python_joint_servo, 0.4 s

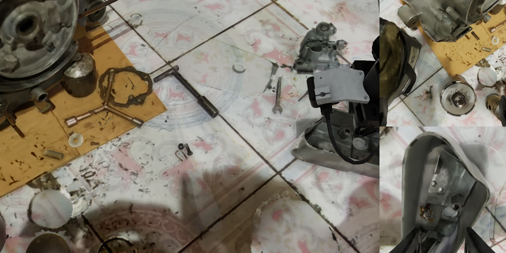R joints -8 109 92 -70 0 -97, 364 -330 113, 4 0 -100, 100 -2 4, 39. L joints 12 78 97 -84 7 11, 275 316 299, 44 -4 -90, -2 -100 3, 98. Camera -9 -5 714, 51 -8 -85, -4 -100 7
right.servo_j([-0.137, 1.908, 1.600, -1.227, -0.001, -1.684])
right.gripper.move(0.039)
left.servo_j([0.205, 1.359, 1.695, -1.473, 0.125, 0.187])
left.gripper.move(0.098)

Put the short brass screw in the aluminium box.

right.servo_j([0.042, 1.926, 1.605, -1.255, 0.002, -1.551])
right.gripper.move(0.040)
